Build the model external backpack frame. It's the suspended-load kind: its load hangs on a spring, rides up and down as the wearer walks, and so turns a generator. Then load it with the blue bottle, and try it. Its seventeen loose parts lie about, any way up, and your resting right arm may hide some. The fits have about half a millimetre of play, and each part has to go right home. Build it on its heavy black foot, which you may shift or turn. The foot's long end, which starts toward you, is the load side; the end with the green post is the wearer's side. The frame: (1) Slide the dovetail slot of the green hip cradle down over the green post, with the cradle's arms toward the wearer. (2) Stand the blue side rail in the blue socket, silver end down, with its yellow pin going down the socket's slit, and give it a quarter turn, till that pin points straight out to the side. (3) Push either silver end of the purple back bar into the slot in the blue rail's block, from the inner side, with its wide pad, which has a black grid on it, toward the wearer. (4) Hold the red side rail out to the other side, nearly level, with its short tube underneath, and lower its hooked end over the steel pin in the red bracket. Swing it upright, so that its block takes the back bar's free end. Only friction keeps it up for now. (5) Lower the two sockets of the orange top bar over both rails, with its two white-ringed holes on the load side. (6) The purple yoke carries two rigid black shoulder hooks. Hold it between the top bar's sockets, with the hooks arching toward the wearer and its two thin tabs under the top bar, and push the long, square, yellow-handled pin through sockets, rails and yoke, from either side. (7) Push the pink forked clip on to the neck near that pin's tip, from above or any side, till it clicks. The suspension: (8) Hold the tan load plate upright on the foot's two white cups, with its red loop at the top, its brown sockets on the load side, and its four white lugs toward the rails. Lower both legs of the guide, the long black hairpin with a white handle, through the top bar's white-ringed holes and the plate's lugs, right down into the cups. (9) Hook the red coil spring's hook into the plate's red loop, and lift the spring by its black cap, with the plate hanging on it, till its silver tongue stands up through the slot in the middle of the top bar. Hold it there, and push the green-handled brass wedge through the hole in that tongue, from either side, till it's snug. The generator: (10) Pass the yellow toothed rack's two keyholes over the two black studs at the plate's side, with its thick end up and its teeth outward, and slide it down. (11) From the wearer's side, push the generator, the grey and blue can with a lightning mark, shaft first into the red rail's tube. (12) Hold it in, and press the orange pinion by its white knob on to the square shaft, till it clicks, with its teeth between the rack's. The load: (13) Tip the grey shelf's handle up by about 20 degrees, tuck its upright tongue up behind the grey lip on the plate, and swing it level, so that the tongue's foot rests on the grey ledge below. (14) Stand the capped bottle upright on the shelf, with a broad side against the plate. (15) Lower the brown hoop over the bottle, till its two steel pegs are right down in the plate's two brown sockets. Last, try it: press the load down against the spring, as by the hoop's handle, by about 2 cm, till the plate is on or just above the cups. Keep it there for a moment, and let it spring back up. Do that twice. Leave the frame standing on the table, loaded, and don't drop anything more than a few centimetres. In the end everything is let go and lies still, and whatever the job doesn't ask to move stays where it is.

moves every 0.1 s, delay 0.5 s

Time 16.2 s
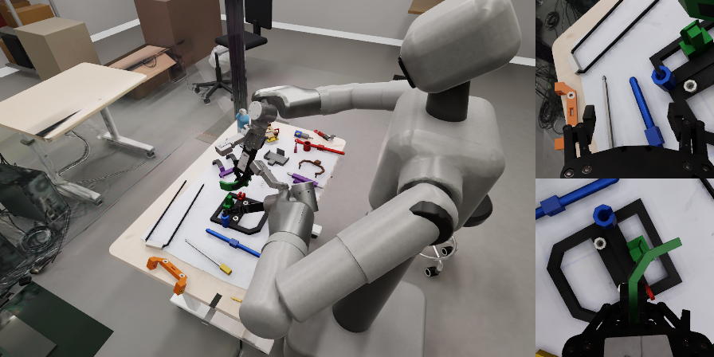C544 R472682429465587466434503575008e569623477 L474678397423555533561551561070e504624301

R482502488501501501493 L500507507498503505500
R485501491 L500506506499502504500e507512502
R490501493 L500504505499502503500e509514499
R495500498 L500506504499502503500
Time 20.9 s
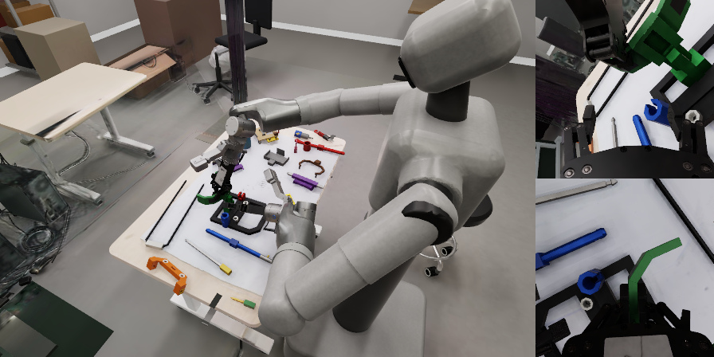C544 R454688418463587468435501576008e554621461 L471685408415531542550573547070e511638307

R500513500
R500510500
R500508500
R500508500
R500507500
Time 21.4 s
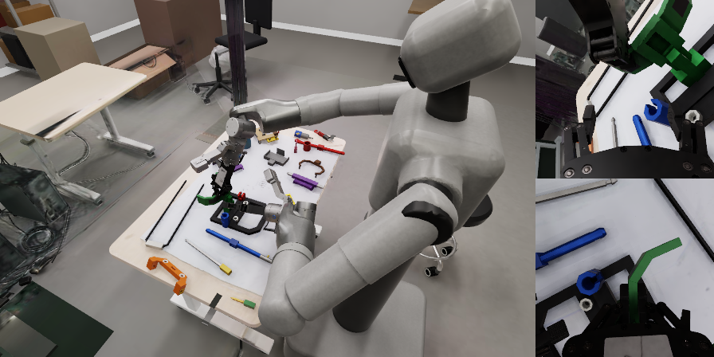C544 R454689418463587468435500576008e555621460 L471685408415531542550573547070e511638307

R500506500
R500506500
R500507500
R500505500
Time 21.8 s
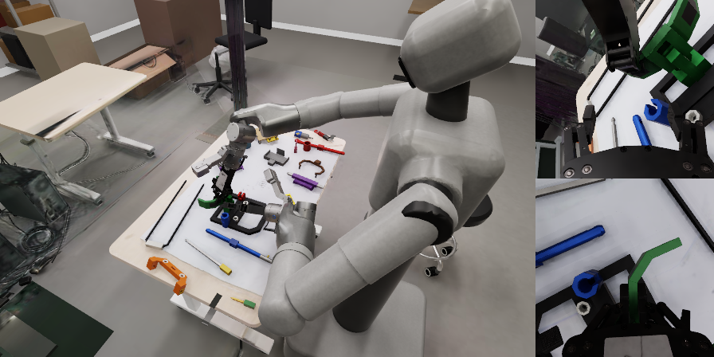C544 R454693418463587468435501576008e555623459 L471685408415531542550573547070e511638307

R500502500
hold
hold
hold
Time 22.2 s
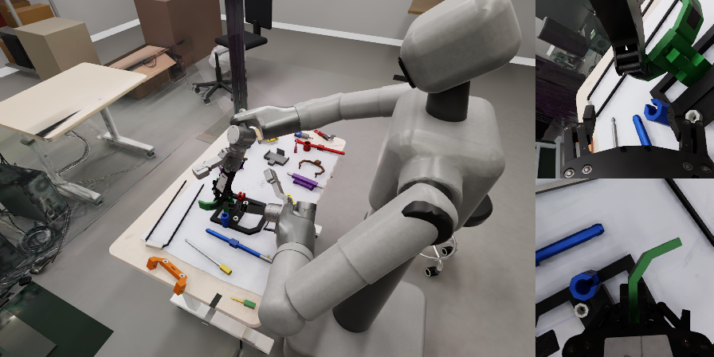C544 R454696418463587468435501576008e555623459 L471685408415531542550573547070e511638307

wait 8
R500502500500500500514
R500502500500500500512
R500502500500500500509
hold
hold
hold
hold
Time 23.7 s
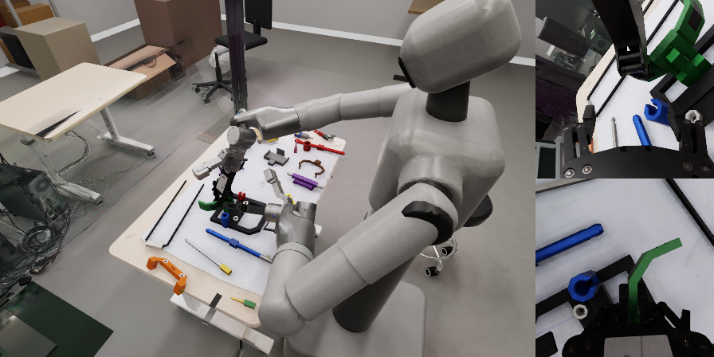C544 R454696418463587467435501576013e555624458 L471685408415531542550573547070e511638307

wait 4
R505489503 L500501499495506500495
R510478507 L501503497490512500495
R510469514 L498501493489514501500
R510466517 L498501493489514501500
R507476511 L497499495493508502500e496485489
R506477513 L497499496494507502495e497488491
R510474518 L501502496492510500495
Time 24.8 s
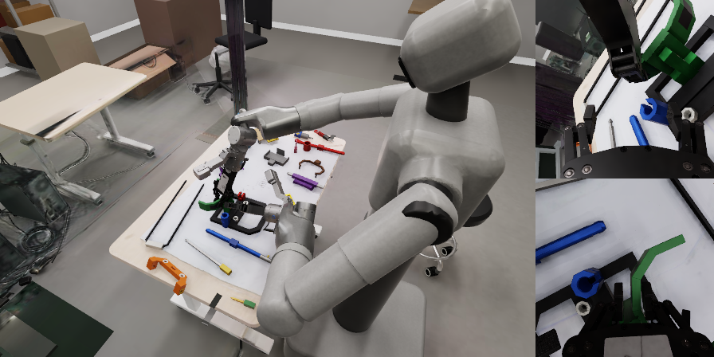C544 R456694419463587468435501576018e556623460 L471686408418534546554574540067e510636305

R508472522 L498501494492509501500
R508473521 L498499495493509501494
R509471521 L499501496492510500495
R508472521 L498499496493509501500
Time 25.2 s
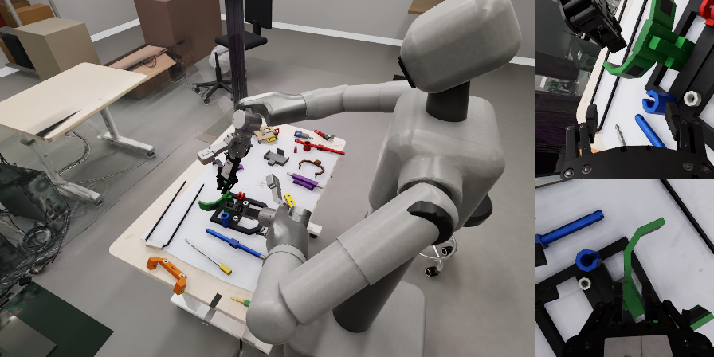C544 R460684424463587468435501576018e560620468 L471687406426540554558579521065e506627300

R504484512 L498500496492511501500
R501494503 L500502495489513501500
L497500493489514502495
L498500494489514501495
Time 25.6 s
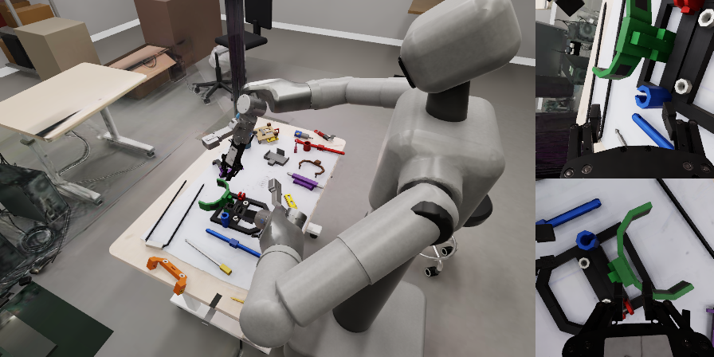C544 R464674431463587467435501576018e563616475 L472688405434547559560580503058e504620297

Re501492503 L497501493488514501492
Re501491504 L496500494489514501494
R500499504 L496501493489514501500e499483497
R500499503 L496501493489514502500e499485498
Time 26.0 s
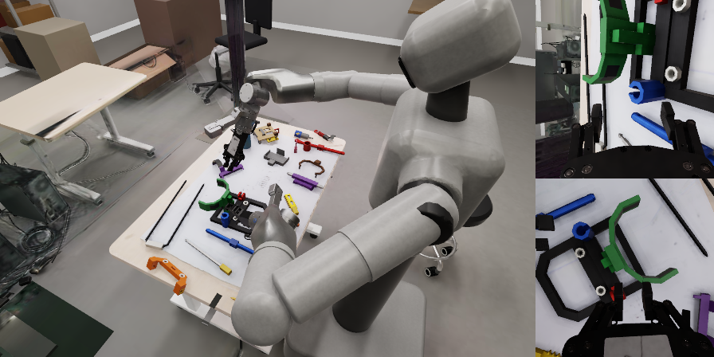C544 R465669436462587468435500576018e565612478 L472690403444555563558580482056e502611296

L496501494489513501495
L496502494489514501495
L497501495489515502500
L497502494488514502500
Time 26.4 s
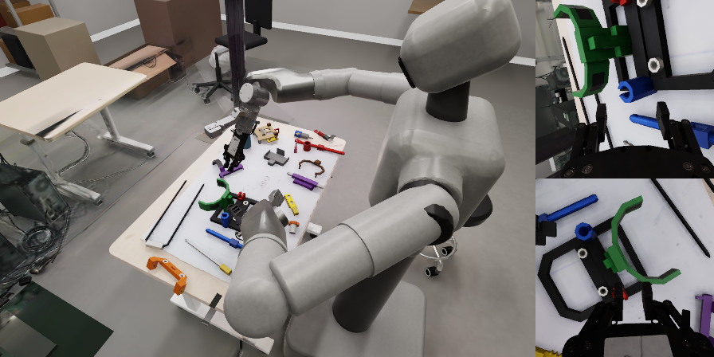C544 R465669435463587467435501576018e565611479 L473691402458565563551574457048e500602295

L498501495488514501500
Re500493502 L498501495489515501500e497495506
Re500492502 L497502495489515501500e498498506
R500500502 L498502496489513500500
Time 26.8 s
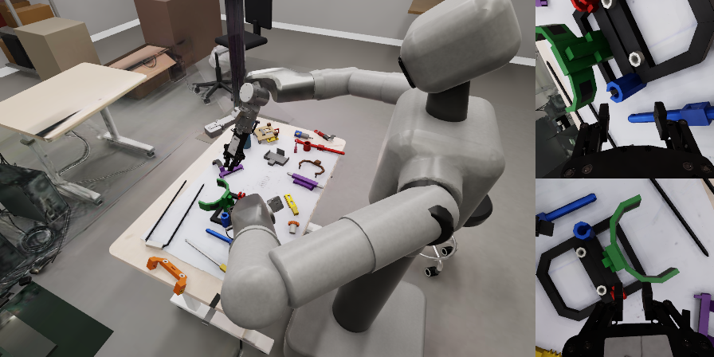C544 R465669436463587468435501576018e565610479 L472692399471575559539566436043e499596296

L499502496489514501500
L498501496489515502500
L498503494488514501500
L498502495488514501500e496499515
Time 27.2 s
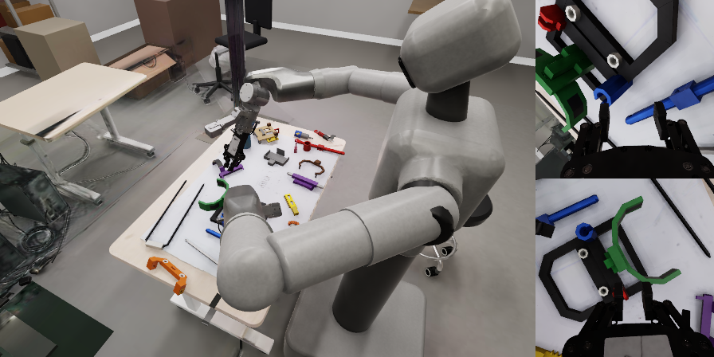C544 R465669435463587467435501576018e565609479 L473694396482584551522554418043e497591300

L497502495489515501500e497502514
Re500493502 L499503496490515500500
Re500492502 L499503495489514501500
R499500502 L498502495488514501500
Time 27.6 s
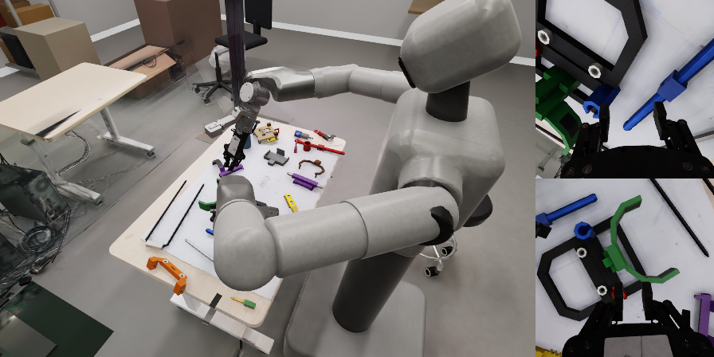C544 R465669435463587467435501576018e565608479 L473695394491592539504539408043e496589305

R499499501 L498502495488515501500
L497502494488515502500e498503520
L498503494488514501500e498505518
L501504496489514500500
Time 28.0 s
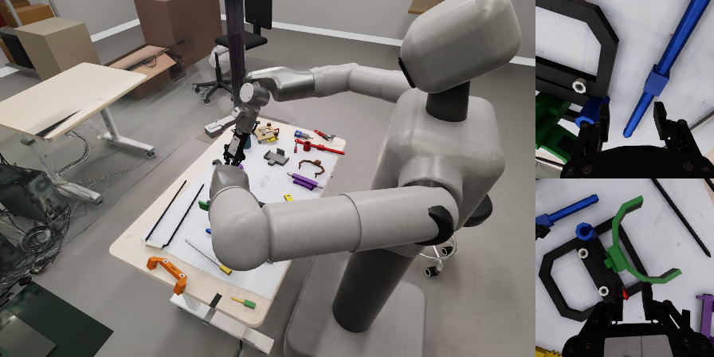C544 R465669435463587467435501576018e565607479 L473696392497597525484524404043e494588312

L500502498494509501500
L499501499498503500500
L499501498
hold
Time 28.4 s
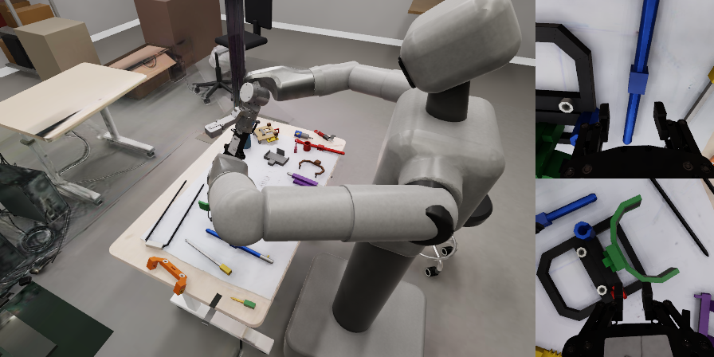C544 R465669435463587468435501576018e565606480 L472697389500600507463507407043e493588321

hold
hold
hold
hold
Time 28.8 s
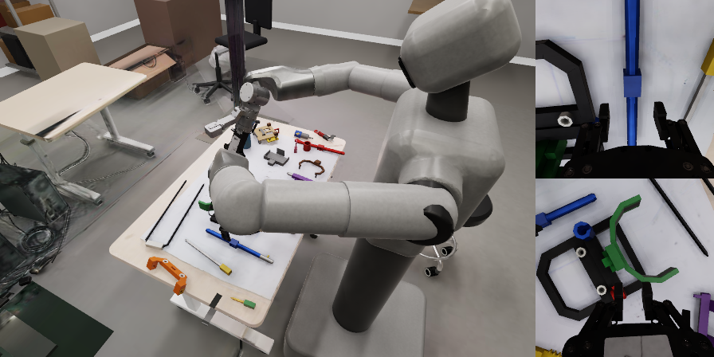C544 R465669436463587468435501576018e565606480 L472698389500600500454500411043e493589326

hold
L500510499500500501500
L500519499
L500522498501500501500
L499514498
L500510498
L498510499
L499510499e500512499
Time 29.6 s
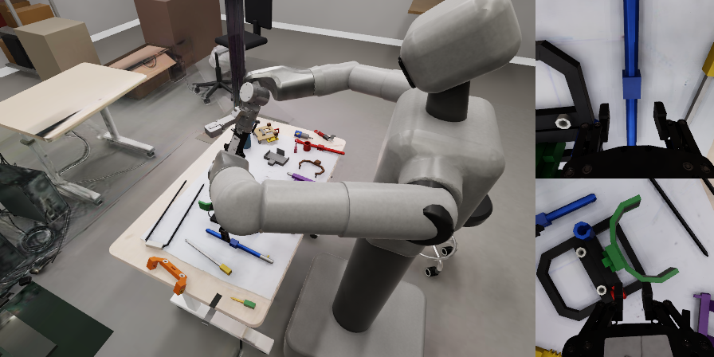C544 R465669436463587468435501576018e565606480 L472700389499600500454500411043e493590326

L499508500e500511498
L500506500
L499506500
L499506500
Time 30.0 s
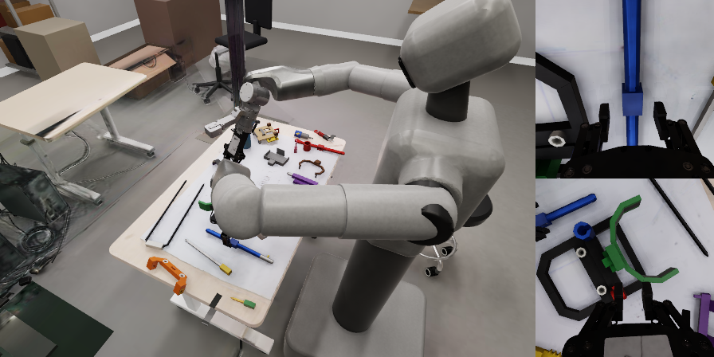C544 R465669435463587468435501576018e565606480 L472706388499600501453500412043e493593327

L498506501
L499504501500499500460
L499501500500500500460
L499500500500500501470
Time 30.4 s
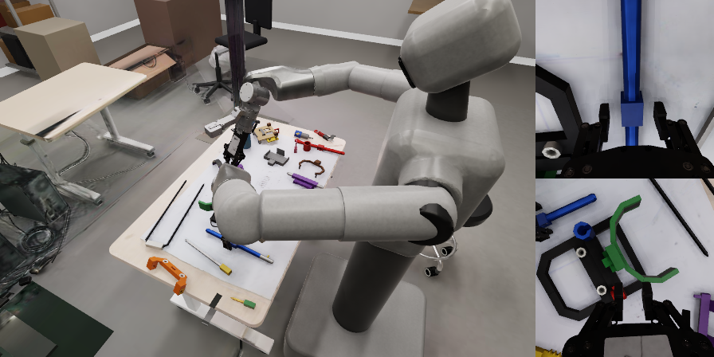C544 R465669435463587468435501576018e565606480 L472710388499600501453500412043e493597327

L499499500500500501481
L499499500500500501481
L499500500500500500481
hold
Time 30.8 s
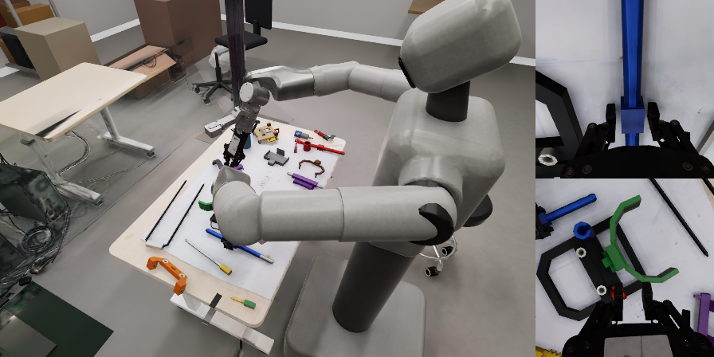C544 R465669435463587468435501576018e565606480 L472711388499600501454500411025e493598327

hold
hold
hold
R504486499498499507500 L500484500
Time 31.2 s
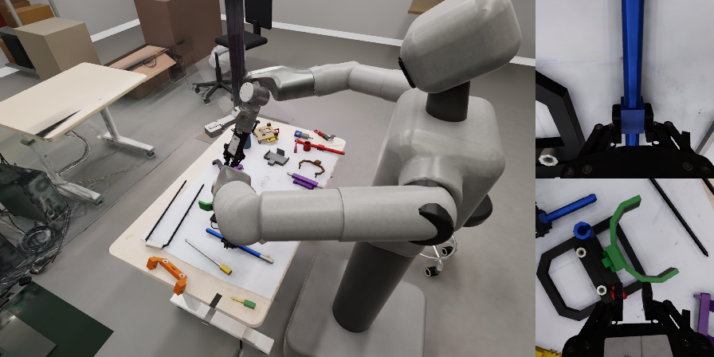C544 R465669435463587468435501576018e565606480 L472712388499600501454500411020e493598327

R508472498497498515500 L500469500501500499490
R511467500496498518506 L499461506505496495490
R513468498496497517506 L499462510509493490490
R513468498496497517507 L499468512511492488490
R512467499496497517500 L497473512511491488490
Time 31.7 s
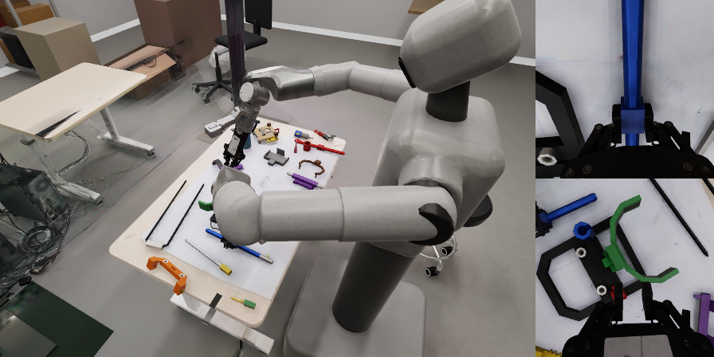C544 R465668435461586467435500576018e567607481 L472711388499600501454500411020e493597327

R512468499496498517505 L498476511511491488490
R512467499496498517500 L498475511511491488490e501505486
R513468499496498517505 L498475511511491488490
R512468500497498517500 L500476512511491487490
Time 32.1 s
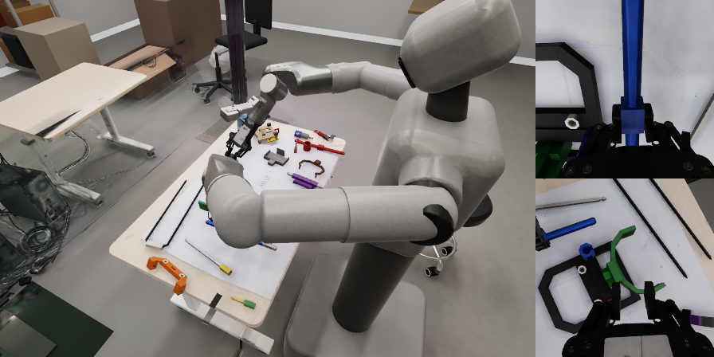C544 R468654434443572461434487574024e580609489 L474698391510599509460512409020e493592322

R512469499497498516505e527509503 L500477511511491487490
R512468499497498517500e525509502 L499477511511491487490
R512468499496498517500 L499477510511491487490
R512469500496498516500 L499477510510491488490
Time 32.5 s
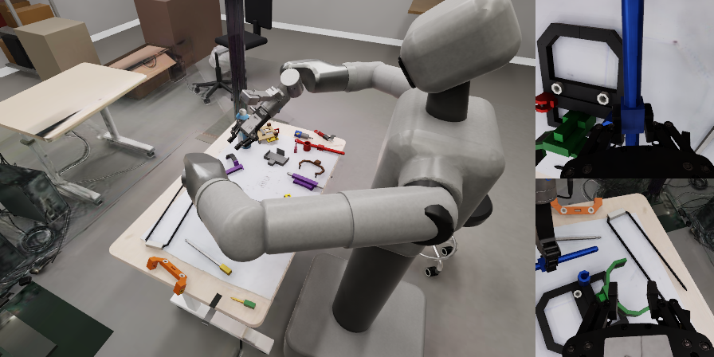C544 R472639433428552454436475572029e592611493 L475688396526593526475533409020e493592317

R512469500497498517500 L499477510510491488490
R512469500497498517500 L500476510511491487490e502512490
R512469499497497516500 L500477510511491487490e503514489
R511469499497498516500 L500477510511491487490
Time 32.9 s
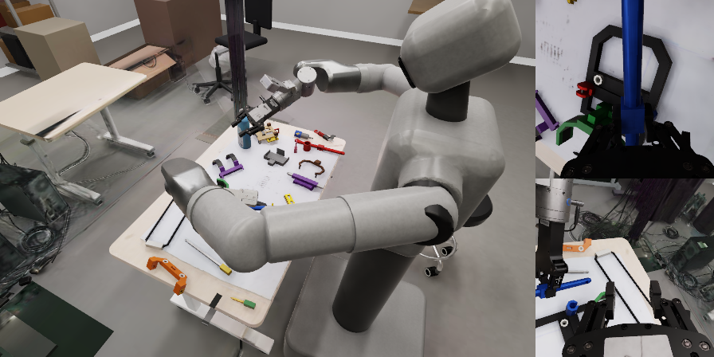C544 R476625432419530449441462571034e603614495 L476678401539581544494550414020e494594314

R511468499496498517500e508509497 L501477510511492487490
R511468498496497517500e505511497 L500477510511492487490
R510468499496498517500 L500477510510491487490
R510468500496498517500 L501476510510491487490e505515488
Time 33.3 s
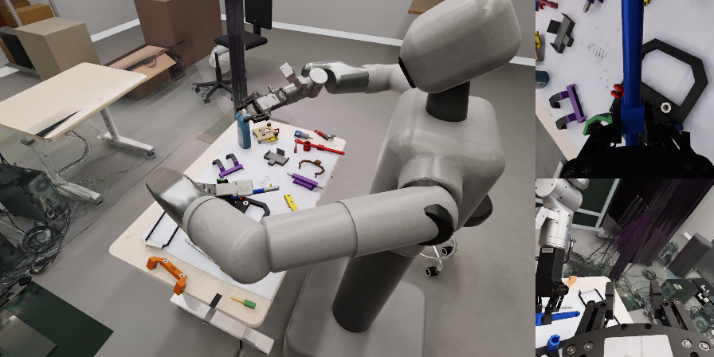C544 R481611431417506445449452571034e610614496 L476668406546564561516562423020e494596311

R506483500498499509500 L502477510511492487490e506518487
R500497501 L502476511512492486490
L502476511511491486490
L502476510510491487490
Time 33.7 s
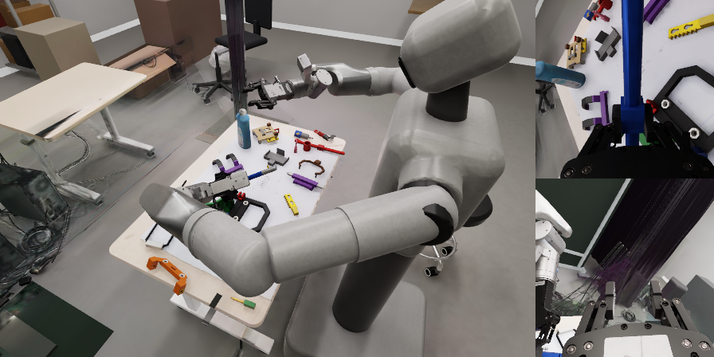C544 R486596430421482441459444572034e613617495 L477659410548544576537568437020e495600308

L502477509510492487490
L502476510511492487490e507516490
L502477510511492486490e508518490
L502476510511492486490
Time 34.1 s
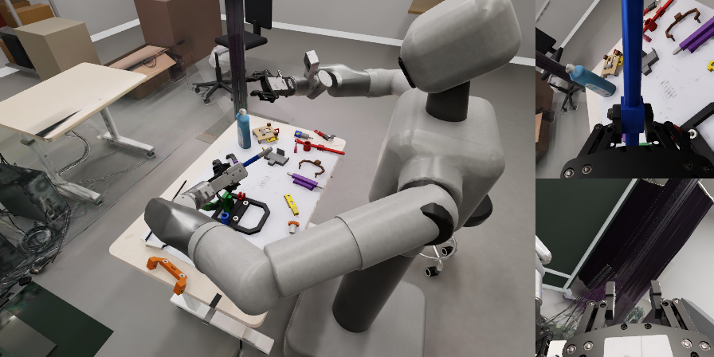C544 R488590430424472441465441573034e612618495 L478649415545522587557568453020e497606304

L502476510511492487490
L503475510511492487490
L503476509511492486490
L503476509511492486490
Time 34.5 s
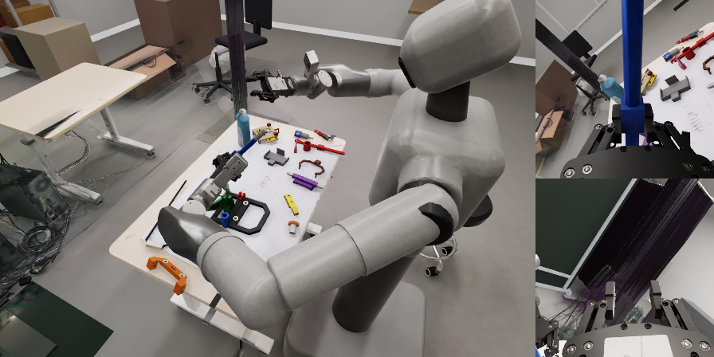C544 R488590430424472441465441573034e612618494 L478639420536500593574561471020e499610300

L504477510510492487490
L504476510510493487490e506516500
L504475510511493487490e506519502
L504475511512492486490
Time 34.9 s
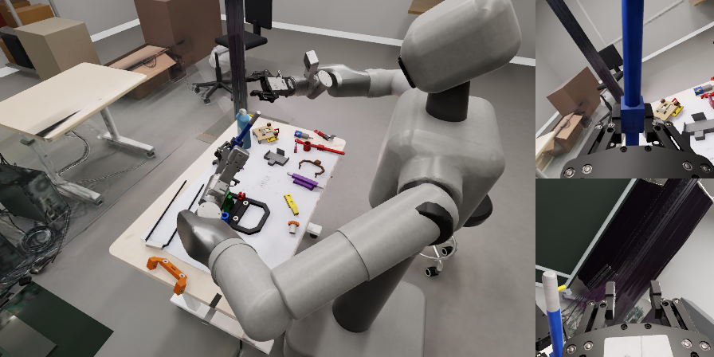C544 R488590430424472441465441573034e612618494 L478629424522479595587548491020e501614298

L506476511511493486490
L506476511511493487490
L505484507507496493490
L506486507506498494490
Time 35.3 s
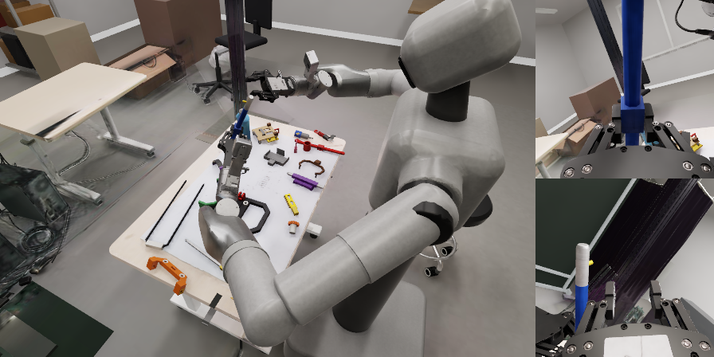C544 R488591430424472441465441573034e612618494 L478620428504462593595531508020e503619298

L501484506507495492490
L504483507507496492490
L504490504504499495490
L503491503503499497490
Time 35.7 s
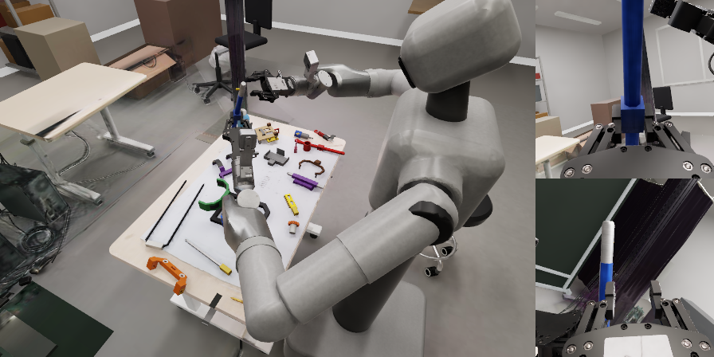C544 R488591430424472441465441573034e612618494 L479611432486450585597511522020e504625301

L501491503504497496490
L503490504504498496490e503510508
L503492504503499497490
L501491502503498497490
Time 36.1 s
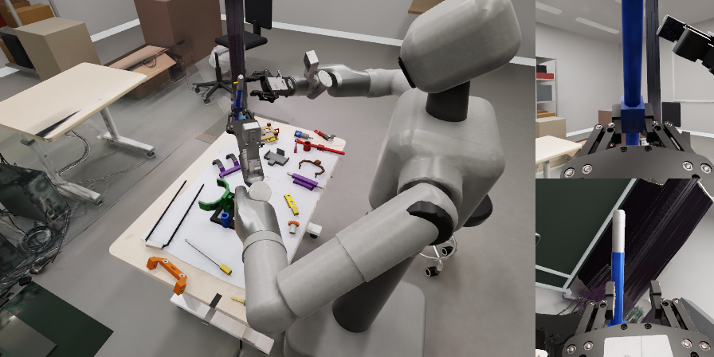C544 R488591430424472441465441573034e612618494 L479606434476445580596499528020e505628305

L502491503503498496490
L503491503504498497490
L503494502
L501497500
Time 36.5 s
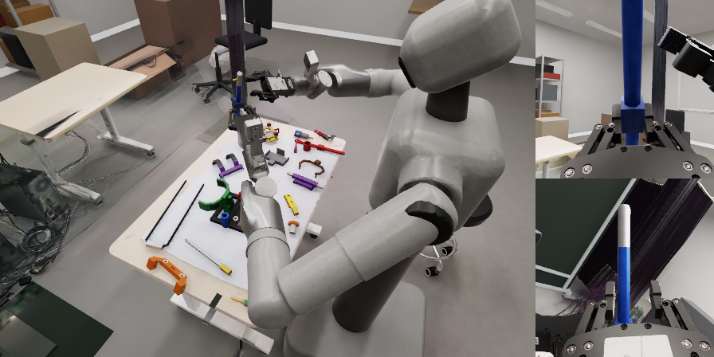C544 R488591430424472441465441573034e612618494 L479604436470443577595492531020e505630307

L499498499
L500497499
L500497499
L500497499
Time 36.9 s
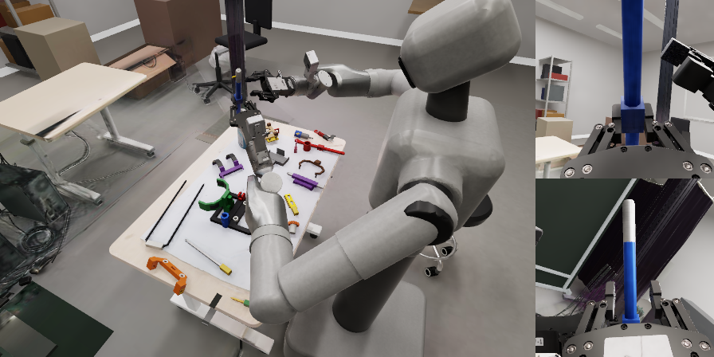C544 R488591430424472441465441573034e612618494 L479601437465441573593487534020e506632310

L500498500
L500498500
L500497499
L500497499
L500497499
L501498499
L501498499
R493498495 L501497499
R486497490 L500497499
R485495489 L500497499
R491496493 L500497499
R493497495 L500497499
R493498495 L500497499
R493498495
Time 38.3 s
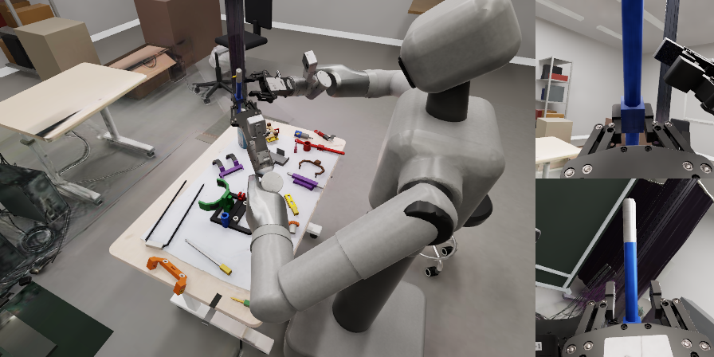C544 R486590429424472441465441573034e611619494 L480601437465441573593486534020e506633310

R495498497
R495498497
R495498497
R495498496
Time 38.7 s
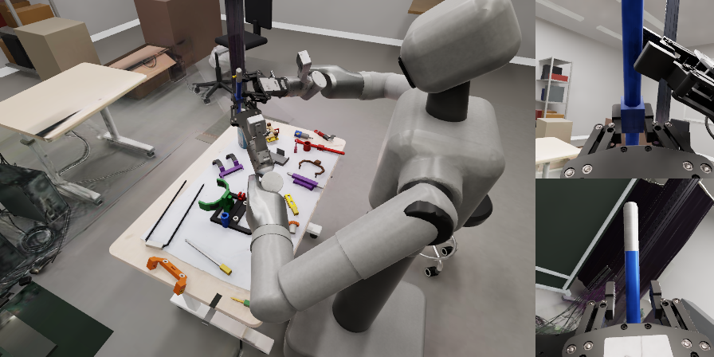C544 R482589425424472441465441573034e605620493 L480601437465441573593486534020e506633310

R495498497
R497499498500499500466
R499499500500499500466
R499500500500500500478
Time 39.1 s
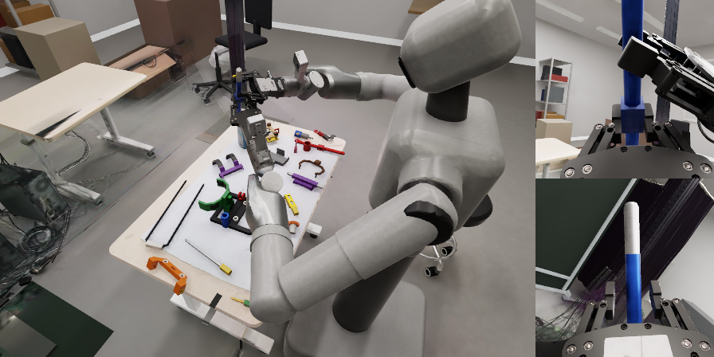C544 R480588424424472441465441573034e602621493 L480601437465441573593486534020e506633310

R500500500500500500487
R500500500500500500487
R500500500500500500487
hold
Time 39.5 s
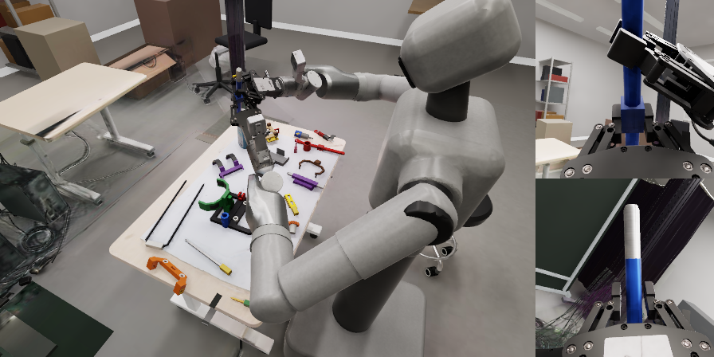C544 R478588423424472441465441573018e600621492 L480601437465441573593487534020e506633310

hold
hold
hold
L500500500500500500514
L500500500500500500512
L500500501500500500510
L500501501
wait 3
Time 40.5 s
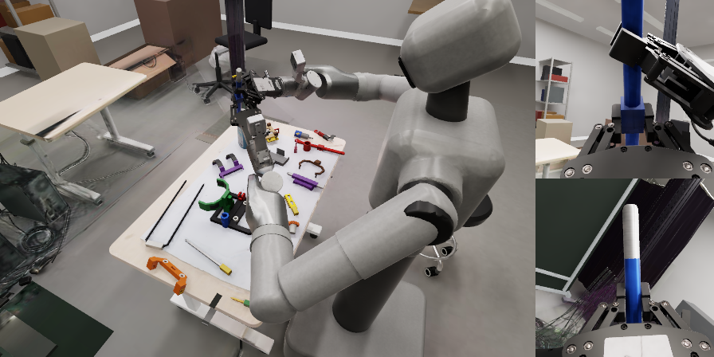C544 R478588423424472441465441573014e600621492 L480601437465441573593487534025e506633310

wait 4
L504506492
L506511487
L506514486
L504508492
L503506493
L503506492
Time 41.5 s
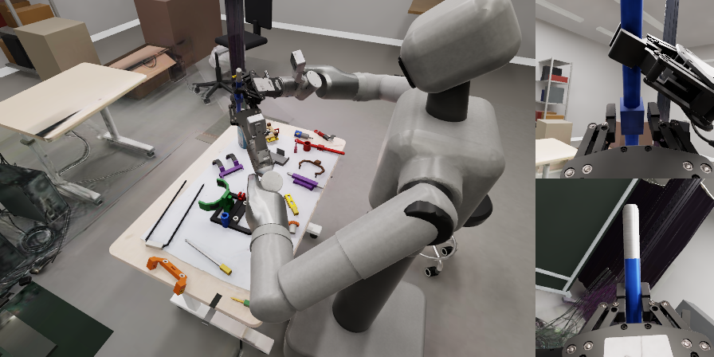C544 R478588423424472441465441573014e600621492 L480601436466440573593487534030e506633310

L503507492
L503506493
L503505494
L503506494
